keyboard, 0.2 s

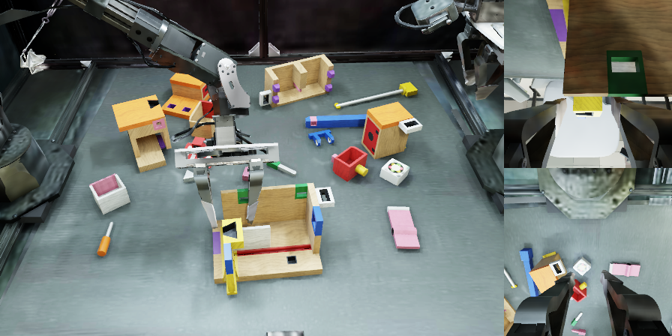R 323 377 557, -1 100 1, -1 1 -100, 29. L -44 496 407, 6 70 -71, 100 1 9, 42. Camera 586, -2 70 72, 100 3 0

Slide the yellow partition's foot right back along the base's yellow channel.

L> d2 r10 w8
